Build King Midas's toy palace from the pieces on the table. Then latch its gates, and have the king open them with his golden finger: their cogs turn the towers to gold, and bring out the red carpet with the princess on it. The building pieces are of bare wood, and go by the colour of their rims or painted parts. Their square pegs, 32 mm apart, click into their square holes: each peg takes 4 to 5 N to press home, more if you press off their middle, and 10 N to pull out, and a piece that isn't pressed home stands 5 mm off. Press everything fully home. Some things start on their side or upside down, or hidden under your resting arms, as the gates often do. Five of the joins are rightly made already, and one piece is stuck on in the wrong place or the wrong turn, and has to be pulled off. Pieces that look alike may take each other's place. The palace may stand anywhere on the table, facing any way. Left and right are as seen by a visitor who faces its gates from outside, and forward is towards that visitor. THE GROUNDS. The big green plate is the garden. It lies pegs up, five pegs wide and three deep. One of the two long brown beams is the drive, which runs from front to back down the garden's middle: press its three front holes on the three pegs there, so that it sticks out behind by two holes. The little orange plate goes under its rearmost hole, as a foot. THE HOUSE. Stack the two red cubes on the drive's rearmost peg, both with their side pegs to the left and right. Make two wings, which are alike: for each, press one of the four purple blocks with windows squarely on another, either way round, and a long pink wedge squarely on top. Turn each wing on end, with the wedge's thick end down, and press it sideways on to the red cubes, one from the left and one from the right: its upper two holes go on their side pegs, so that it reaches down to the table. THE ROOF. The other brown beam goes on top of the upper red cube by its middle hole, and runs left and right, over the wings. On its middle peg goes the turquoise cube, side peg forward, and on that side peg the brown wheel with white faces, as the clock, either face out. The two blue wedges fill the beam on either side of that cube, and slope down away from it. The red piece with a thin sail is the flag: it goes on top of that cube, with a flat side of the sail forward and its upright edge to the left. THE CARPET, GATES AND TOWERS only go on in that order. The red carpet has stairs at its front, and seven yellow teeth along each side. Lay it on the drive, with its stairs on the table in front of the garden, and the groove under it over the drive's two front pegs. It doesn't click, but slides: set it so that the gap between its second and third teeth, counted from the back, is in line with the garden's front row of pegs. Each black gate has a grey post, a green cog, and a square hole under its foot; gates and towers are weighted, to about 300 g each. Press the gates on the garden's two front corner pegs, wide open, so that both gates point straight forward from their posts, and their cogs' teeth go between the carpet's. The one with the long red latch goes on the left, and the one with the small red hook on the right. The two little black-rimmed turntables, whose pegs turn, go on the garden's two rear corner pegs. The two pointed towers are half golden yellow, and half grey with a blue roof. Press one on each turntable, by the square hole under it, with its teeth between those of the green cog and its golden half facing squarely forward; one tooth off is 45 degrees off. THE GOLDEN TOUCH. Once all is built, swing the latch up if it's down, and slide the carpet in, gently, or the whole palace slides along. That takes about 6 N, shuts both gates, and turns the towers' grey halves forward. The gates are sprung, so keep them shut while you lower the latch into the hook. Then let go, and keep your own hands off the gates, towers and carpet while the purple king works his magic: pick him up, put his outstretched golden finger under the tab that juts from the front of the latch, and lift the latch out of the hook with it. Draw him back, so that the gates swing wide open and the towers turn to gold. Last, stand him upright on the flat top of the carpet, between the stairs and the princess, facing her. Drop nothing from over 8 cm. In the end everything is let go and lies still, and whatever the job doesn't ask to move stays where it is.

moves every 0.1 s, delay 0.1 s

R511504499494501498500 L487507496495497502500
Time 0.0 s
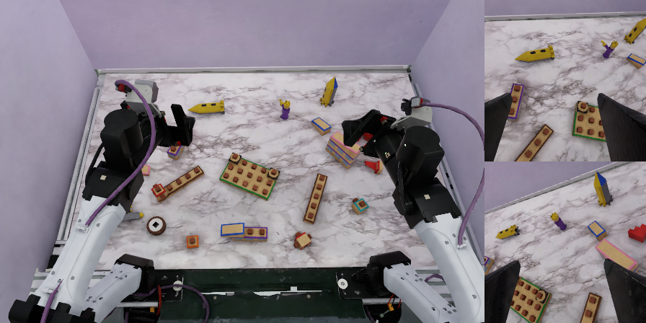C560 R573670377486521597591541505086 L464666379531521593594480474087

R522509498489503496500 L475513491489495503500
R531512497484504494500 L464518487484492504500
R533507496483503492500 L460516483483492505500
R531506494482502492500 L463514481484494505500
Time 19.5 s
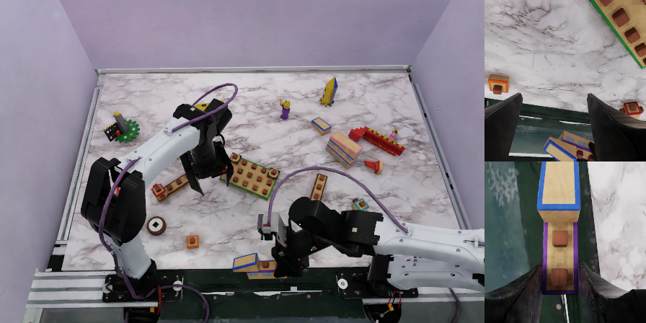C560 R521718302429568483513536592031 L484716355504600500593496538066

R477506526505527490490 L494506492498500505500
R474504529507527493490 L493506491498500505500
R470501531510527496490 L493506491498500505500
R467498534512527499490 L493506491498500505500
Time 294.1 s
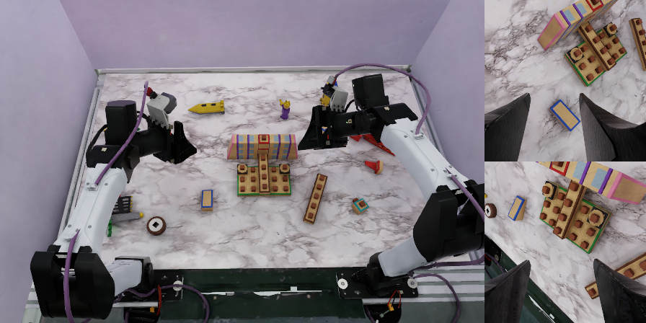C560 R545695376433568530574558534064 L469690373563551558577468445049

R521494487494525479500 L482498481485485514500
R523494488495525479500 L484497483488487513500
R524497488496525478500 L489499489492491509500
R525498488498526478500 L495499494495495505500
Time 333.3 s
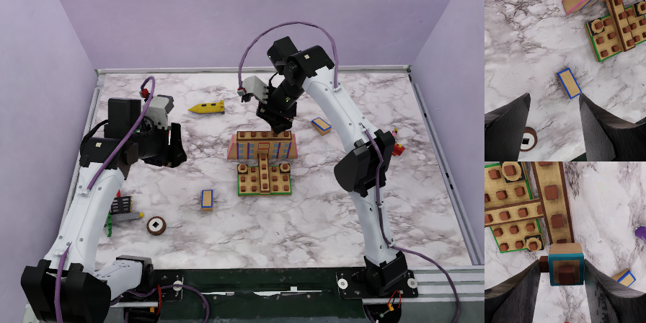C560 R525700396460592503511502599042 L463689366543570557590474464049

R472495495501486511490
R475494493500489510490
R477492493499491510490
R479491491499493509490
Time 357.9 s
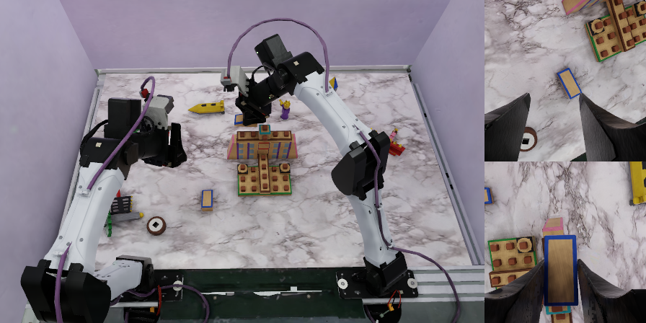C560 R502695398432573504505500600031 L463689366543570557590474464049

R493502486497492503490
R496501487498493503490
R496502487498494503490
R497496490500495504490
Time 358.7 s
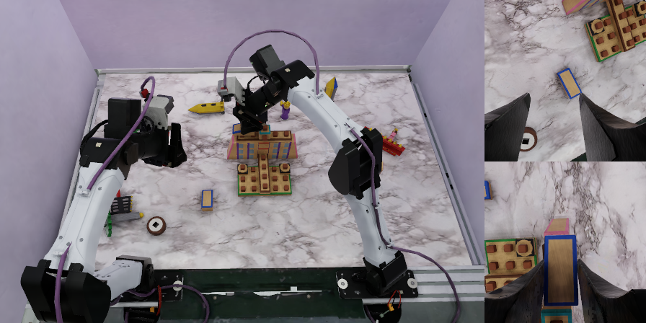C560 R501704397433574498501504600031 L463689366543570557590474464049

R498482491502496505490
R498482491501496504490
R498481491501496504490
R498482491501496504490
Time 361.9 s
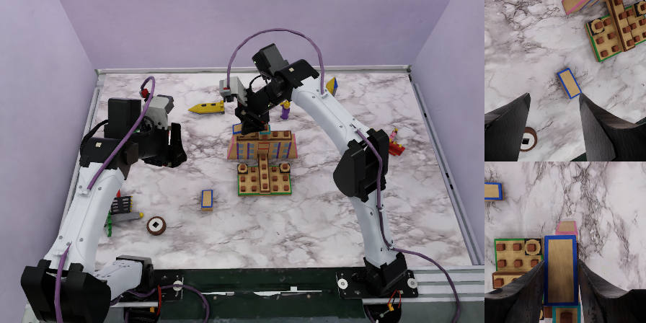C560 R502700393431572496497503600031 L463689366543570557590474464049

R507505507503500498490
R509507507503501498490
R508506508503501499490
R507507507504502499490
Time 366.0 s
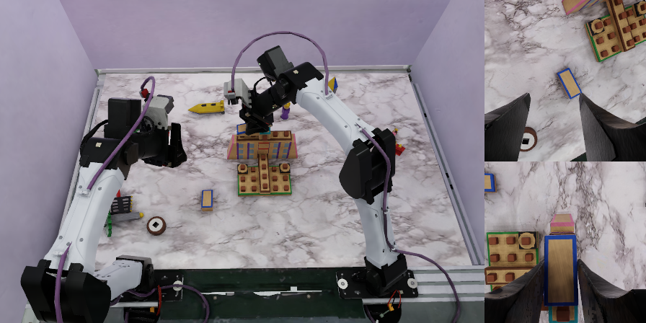C560 R504702395431573499497499600031 L463689366543570557590474464049

R499503501
R500504501
R500504500
R500504500
R500504500
R500504500
R499504500
R500504500
R500504500
R500504500
R500504500
R500504500
R499504500
R499504500
R500504500
R500504500
R500504500
R500504500
R500504500
R500504500
R500504500
R499507500
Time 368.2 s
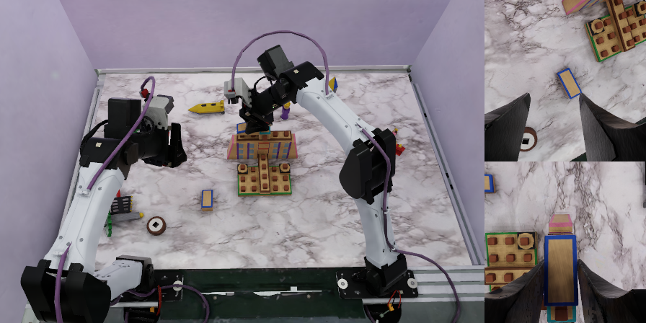C560 R504701395431573499497499600031 L463689366543570557590474464049

R499508500498500499490
R499507500
R500508499
R500505499
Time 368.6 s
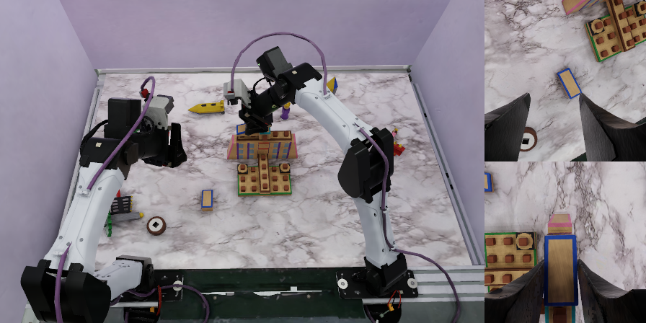C560 R504704395432573498497500600031 L463689366543570557590474464049

R500503499
R500506499499500499490
R500507499
R500509499498500498490
R500509499
R500509499
R500509498
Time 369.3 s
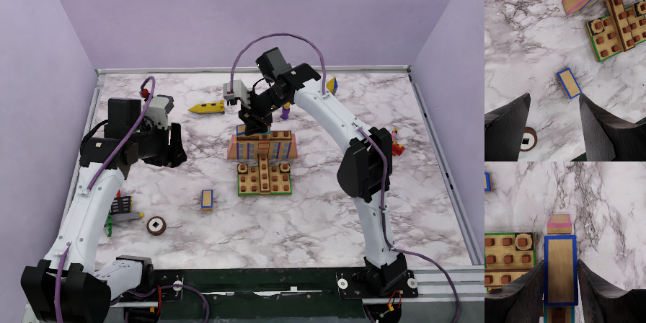C560 R504704396432573498497500600031 L463689366543570557590474464049

R501509498
R501509498
R501509498
R501509498
R501509498
R501509498
R501509498
R501508498
R501508498
R501508498
R501509498
R501508498
R500504499499500499490
R500500501500500500490
R500501499
R501502498499500499490
R501503497
R502503495498500499490
R502504494497500499490
R503505493497500498490
R503505492496500498490
R503506490495500498490
R504507489495500498490
R504507488494500497490
R504508487494500497490
R505508486493500497490
R505509484493500497490
R506510483492500496490
R506510482492500496490
R507511481492500496490
R507511480491500495490
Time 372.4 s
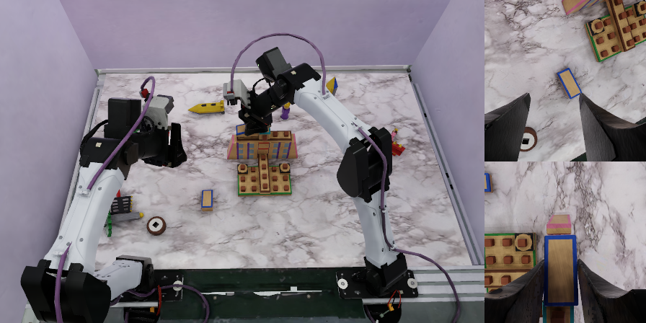C560 R504704396431573498497500600031 L463689366543570557590474464049

R508512479491500495490
R508512481491500495490
R508513481491500495490
R507513485493500495490
R506512488495500496490
R505512490495500496490
R505511492496500497490
R504510494497500497490
R503509496499500498490
R501507498500500499490
R501507498
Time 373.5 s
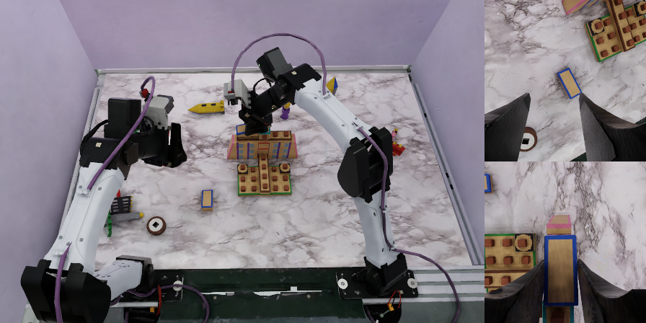C560 R504704396431572498497500600031 L463689366543570557590474464049

R501508498
R502508496
R502508496
R503508496
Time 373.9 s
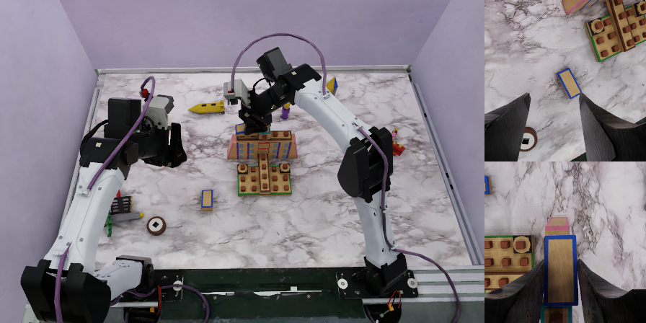C560 R503704396430572498497499600031 L463689366543570557590474464049

R503508495
R503508495
R503508495
R503508495
R502505497
R502501498499500499490
R501497499
R500493500500500500490
R501492498
R504491494500500499490
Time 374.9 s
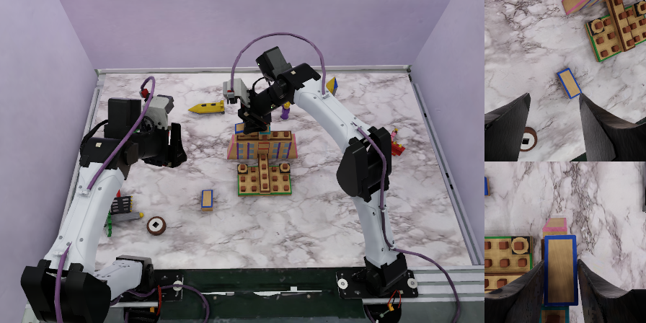C560 R503704397430571499497499600031 L463689366543570557590474464049

R505491492
R505494492
R505497492
R505497492
R505497492
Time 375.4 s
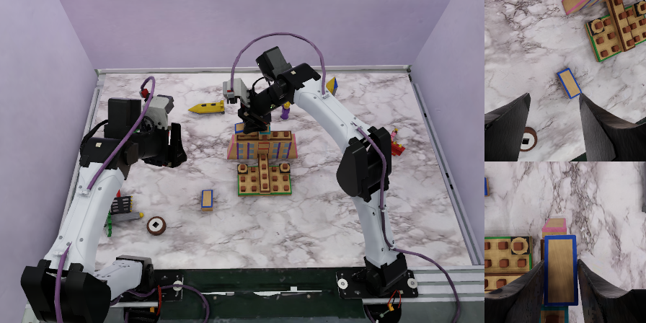C560 R503704397430571499497499600031 L463689366543570557590474464049

R505497492
R505497492
R505497492
R505497492
R505497492
R505497492
R505497492
R503498495498500498490
R502499497498500498490
R502493496500500499490
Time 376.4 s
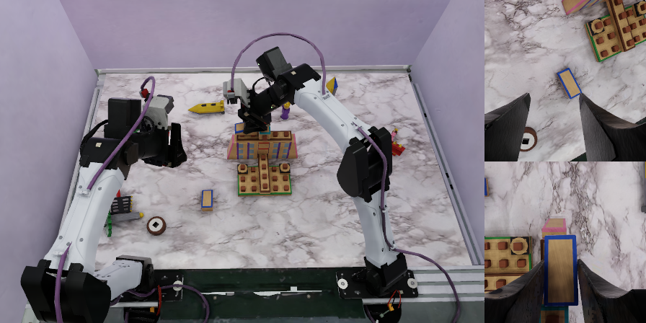C560 R503704397430571499497499600031 L463689366543570557590474464049

R503488495502500500490
R505489493
R506490490
R506490490
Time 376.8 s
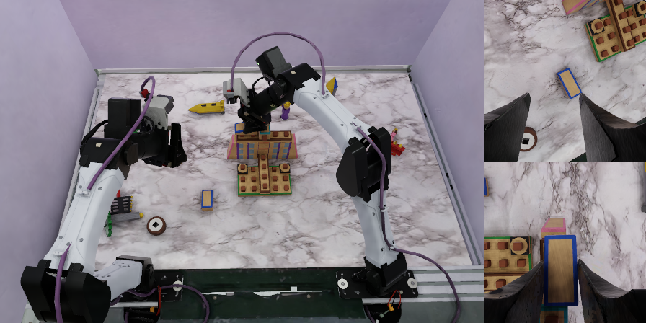C560 R503704397430571499497498600031 L463689366543570557590474464049

R506490491
R505490492
R505490492
R505490492
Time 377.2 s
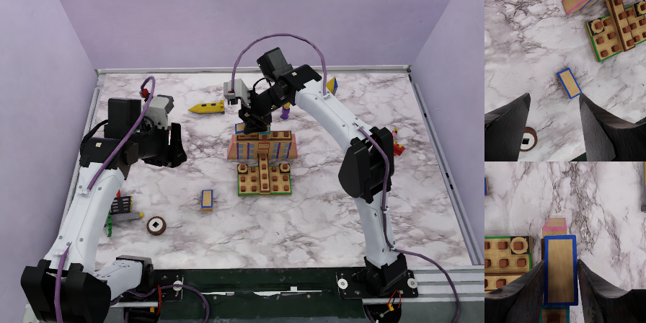C560 R503704397430571500497498600031 L463689366543570557590474464049

R505490492
R505490492
R505490492
R504490493
R502490495
R501490496
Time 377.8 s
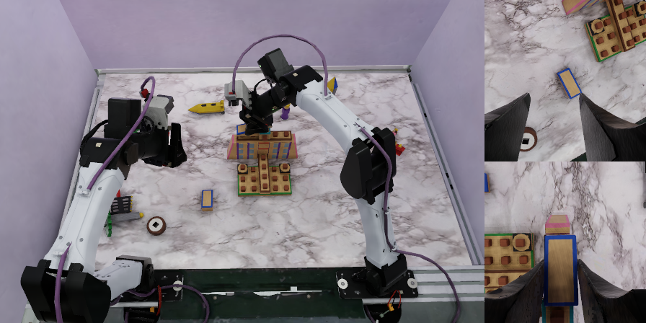C560 R504704396431572500497498600031 L463689366543570557590474464049

R500490496
R500490496
R500490496
R500490496
R500490497
R500491497
R500492498
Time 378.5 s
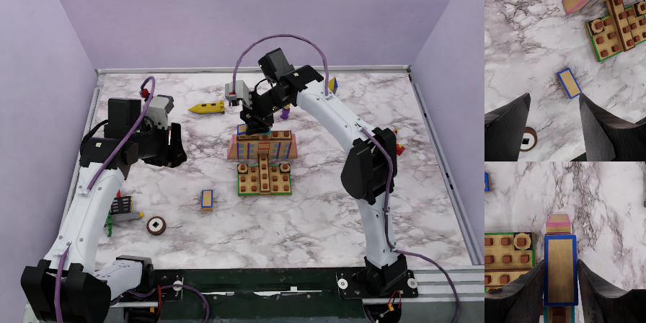C560 R505703395431572500497498600031 L463689366543570557590474464049

R500494498
R500495499
R499495499
R499495499
R499495499
R500495499
R500495499
R499497499
R499498498499500501490
R499498498
R499498499
R499498498
R499498498
R499497498
R499498498
R499498498
R499498498
R499497498
R499497498
R499498498
R499498498
R499497498
R499498498
R499498498
R499498498
R499498498
R499497498
R499498498
R499498498
R499498498
R499498499
R499498499
R499498499
R499498499
R499498499
R499498499
R499498499
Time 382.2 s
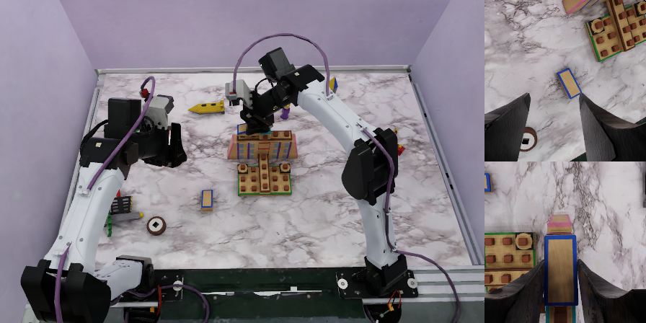C560 R505703395431572500497498600031 L463689366543570557590474464049

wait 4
R499500501
R499503501
R499504501499500500490
R499505501
R499507501
R499509501498500499490
R499511502
R499513502
R499513502
R499513502
R499513502
R499513502
R499513502
R499512502
R499512502
R499512502
R499512502
R499512502
R499512502
R499512502
R499511502
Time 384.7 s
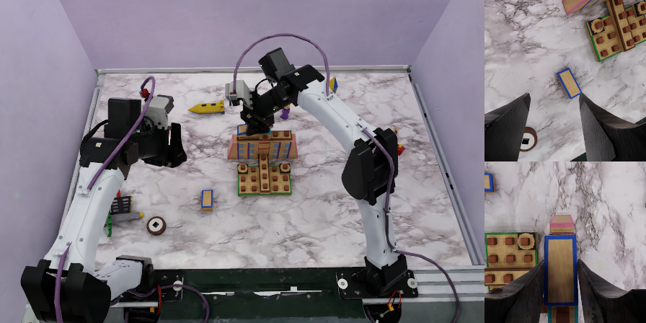C560 R505703395430572499497499600031 L463689366543570557590474464049

R499510502
R499505502
R500505502
R500505502
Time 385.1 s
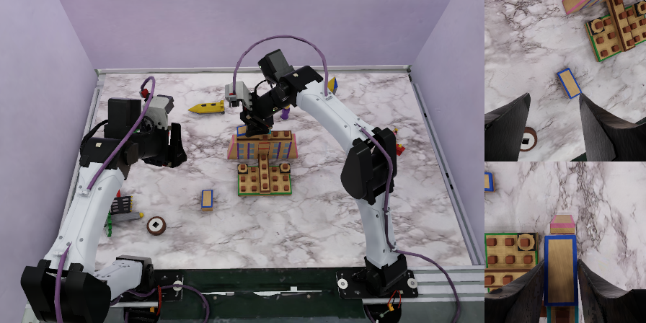C560 R504704395430572498497500600031 L463689366543570557590474464049

R500505502
R500505502
R500505502
R500505502
R500505501
R500504501
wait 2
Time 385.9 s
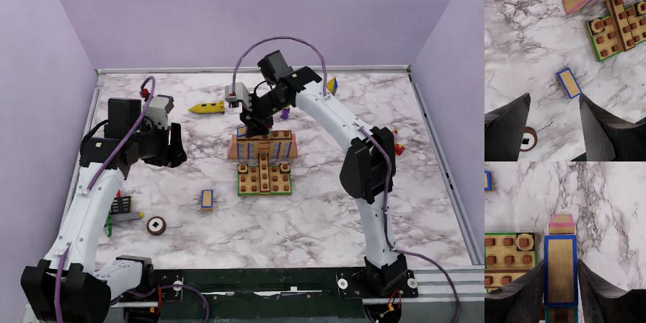C560 R504706395431572498497501600031 L463689366543570557590474464049

hold
R500501501
R500502501
R500504501
R500505501501501501490
R504514498498501498490
R509522495496501494490
R513531492494502490490
R518539489492502487490
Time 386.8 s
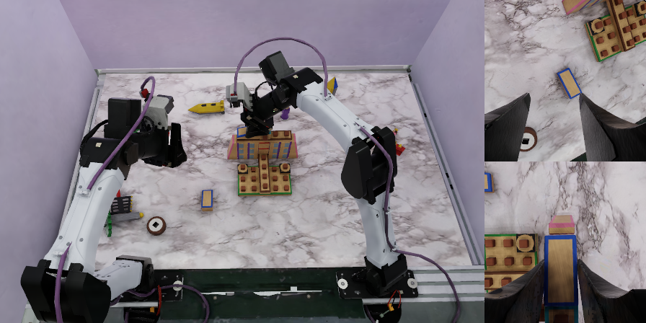C560 R504706395430571497497501600031 L463689366543570557590474464049

R521546487490502484490
R524549485489503482490
R524549485489503483490
R524548485489503483490
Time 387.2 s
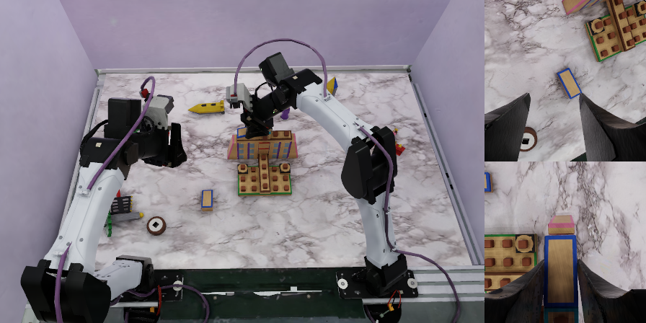C560 R504707395429571497497501600031 L463689366543570557590474464049

R524548486489503483490
R524548485488502482490
R518537489491502486490
R512525493495501490490
R507513497498501494490
R501502501500500498490
R501497502501500499490
R500492502
R501493501
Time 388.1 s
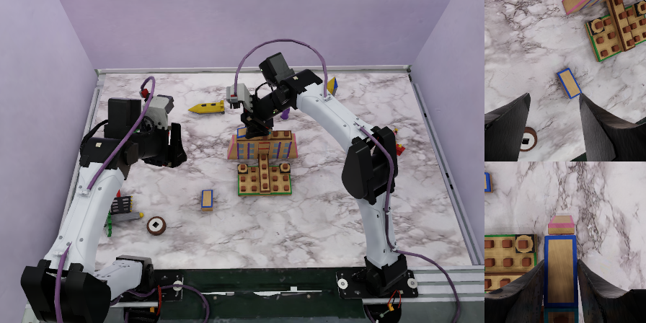C560 R504707395429571498497501600031 L463689366543570557590474464049

R501493501
R502496501
R501499501
R501499501
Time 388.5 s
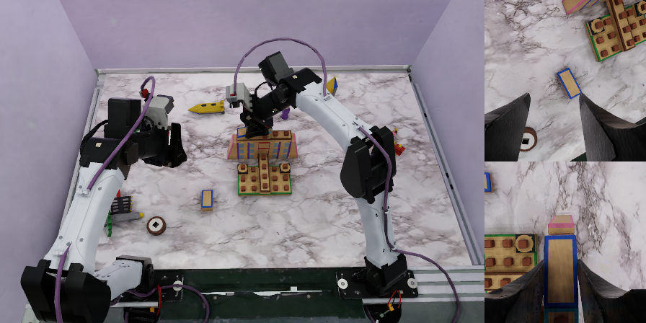C560 R504707395430571497497502600031 L463689366543570557590474464049

R501498501
R502499501
R502499501
R501499501
hold
R501499501
R502499501
R502498501
R502499501
R501499501
R501499501
R501499501
R502498501
R502498501
R501498501
R501498501
R501498501
R501498501
R502499501
R501498501
R501499501
R501499501
R501498501
R501498501
R501499501502501499518 L505507498493498501516
R501499501502501499518 L510515496485496501516
R502491502502501499518 L514521493479494503512
R501482502 L513524491475491504500
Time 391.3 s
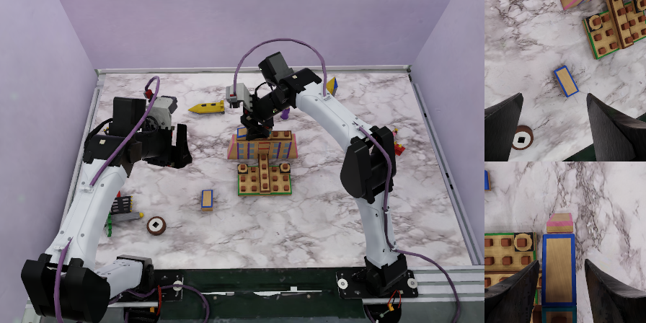C560 R505708396431572498498501600047 L466691366543573553590472466065

R500472502 L511523488475489506500
R500463503 L510522486475488508500
R510458501502502501500 L509521485476488510500
R519457497501504500500 L508521484477488512500
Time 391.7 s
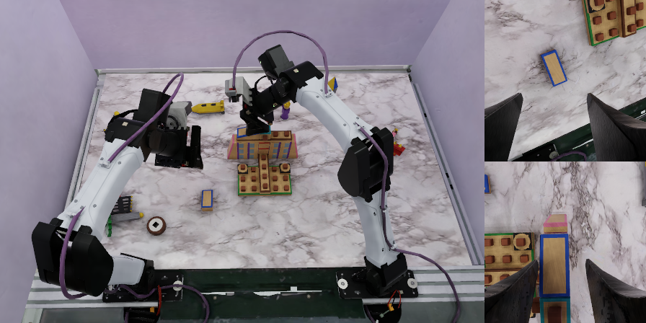C560 R504701397431572500499499600048 L471699363537586536593469478065

R520467495499504499500 L503515486482490510500
R531466497501508499500 L500514486484490511500
R538463499503511499500 L499513486486491511500
R544461497504514498500 L501514486486491512500
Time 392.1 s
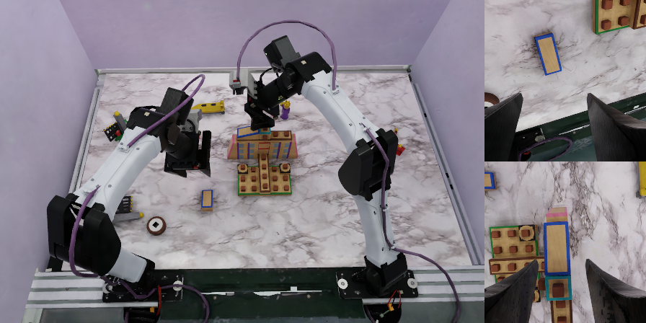C560 R509696397433574501502501600048 L475704360527594522596474490065

R548457495506515499500 L503517485485492513500
R548456493508516499500 L502518486486492514500
R549461492508517499500 L501518486486492515500
R534468497508513501500 L498512488490494512500
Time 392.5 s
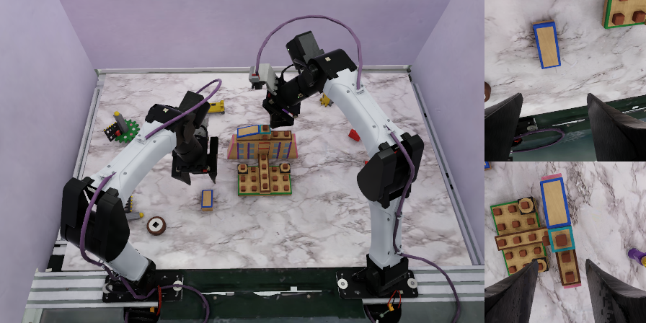C560 R523690395437577510516500599048 L478709357517598511598483498065

R533473498509514501500 L497515489491494512500
R535478497509515501500 L496518490493494512500
R542480493508517500500 L497524489492495513500
R546476492510519500500 L496525490493496511500
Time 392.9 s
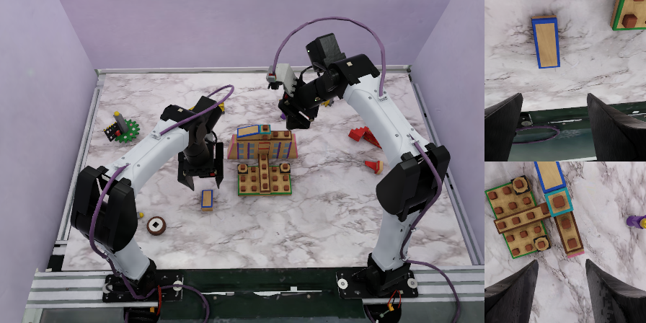C560 R534688391442579519529498596048 L480714355509599505600491503065

R546474492512519500500 L493525490494497509500
R544479489512519500500 L491523492496497507500
R542484488512519500500 L492520494497498506500
R542489488511519500500 L493518495498498505500
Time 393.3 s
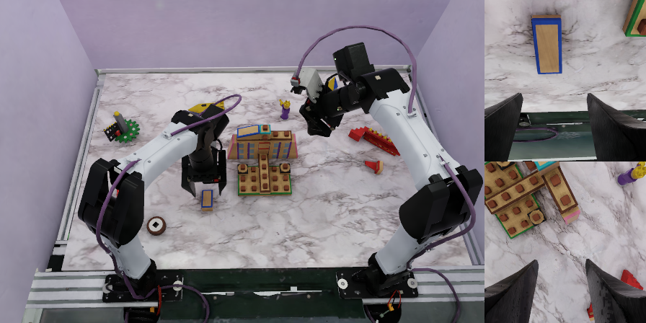C560 R549686386449580532545493589048 L480720353504600500600496505065

R541491488511519500500 L493517495498499505500
R540493488511519500500 L493513495498499505500
R536495488511518500500 L493509495498500505500
R532495490511516501500 L493507495498500504500
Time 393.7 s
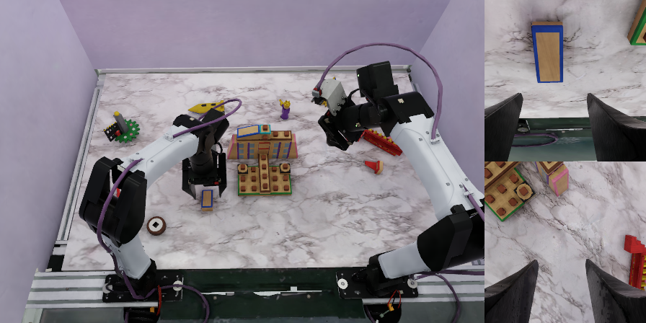C560 R561687379458580543559488580048 L480723354504600501600496506065

R522493496510512501500 L493506494497500505500
R518493499510511501500 L493506493497500505500
R515494501509509501500 L492506493497500505500
R515496499508509501500 L492505493497500505500
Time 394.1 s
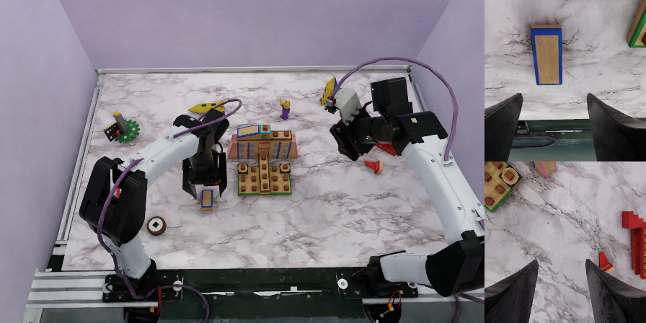C560 R568689374464579550568485572048 L480724354504600501600496506065

R514494499508508501500 L492505493497500505500
R509491502509506501500 L492505493497500505500
R508491503508505501500 L492505493497500505500
R508492504508505501500 L492505493497500505500
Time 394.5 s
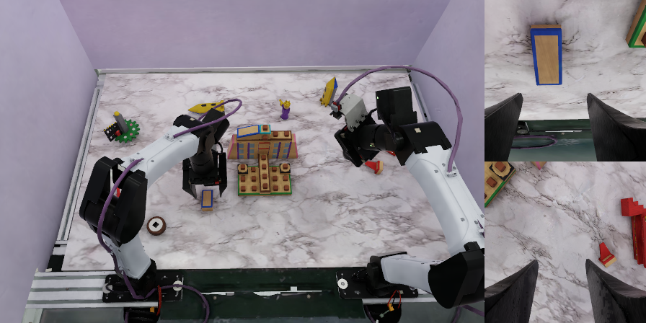C560 R571691372468579553571484568048 L480724354504600501600496506065

R509493503508506501500 L493505493497500504500
R509494501508506501500 L495504494497499503500
R509493501508506501500 L496502496
R507491503508505502500 L497501497
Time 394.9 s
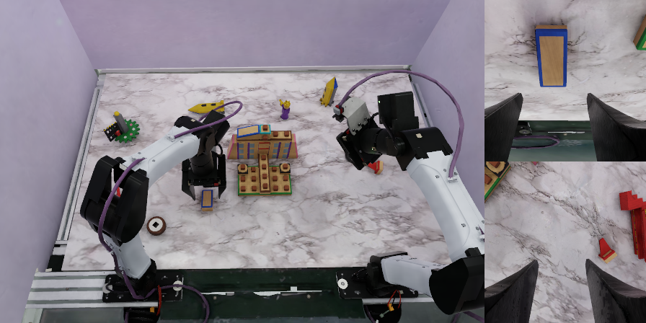C560 R573692371470578554573482566048 L479725353502600500600498506065

R505490505507504502500 L497500497
R503490507507503502500 L498500497
R502490507507502501500 L498500497
R502490507506502501500 L497500497
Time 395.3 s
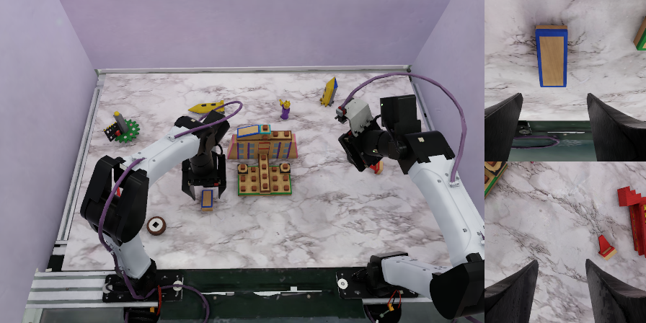C560 R574692370471578556575482564048 L479725353502600500600498506065

R502490506506502501500 L498500497
R502491506506502501500 L498500497
R502490506506502501500 L498500497
R502490506506502501500 L497500497
R502490506506502501500 L498500497
R502490506506502502500 L498500497
R501490506506501502500 L498500497
R501490506506501502500 L498500497
R501490506506501502500 L498500497
R501490506506501502500 L498500497
R501490506506501502500 L498500498
R500490506506501502500 L498500498
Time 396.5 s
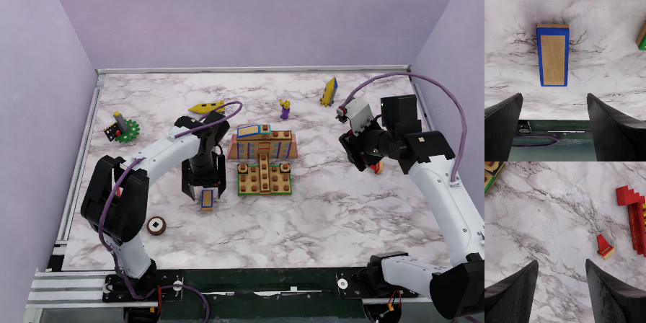C560 R575692370472578556575482563048 L478725353501600500600499506065

R500490506506501502500 L499500499
R500491505506501502500
R500491504505501501500
R500492504505501501500
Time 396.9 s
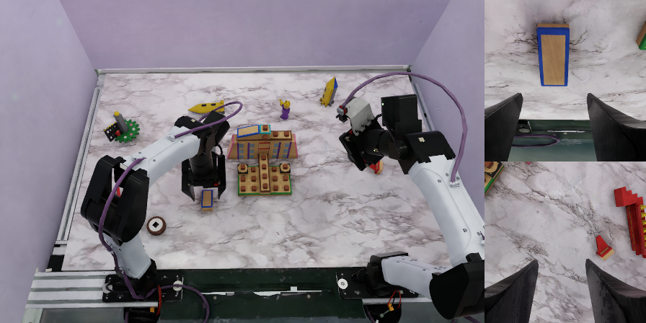C560 R575692371472577557575481563048 L478725353501600500600499506065

R500492504505501501500
R500492504505501501500
R500492504505501501500
R500493503505501501500
R500493503505501501500 L499505499501501500500
R500494503504501501500 L499510498
R500495503503501501500 L500515498502502501500
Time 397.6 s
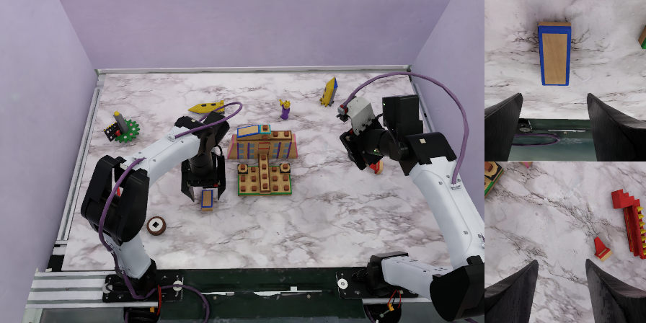C560 R575691371472576559576480562048 L478726352500600498600500506065

R500497503 L502515501503502500500
R500497502 L505515505504502499500
R500497502 L505516507504501498500
R500497502 L504512507504501498500
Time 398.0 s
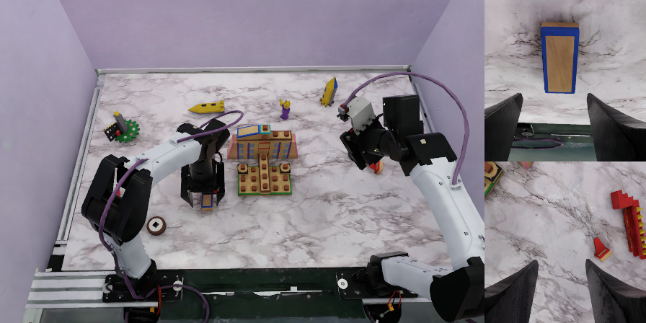C560 R575690371471576559576480562048 L477730350498600497600502505065

R500497502 L504511507504501498500
R500497502 L505510508504501498500
R500497502 L505510507504501498500
R500498501 L504511506503501498500
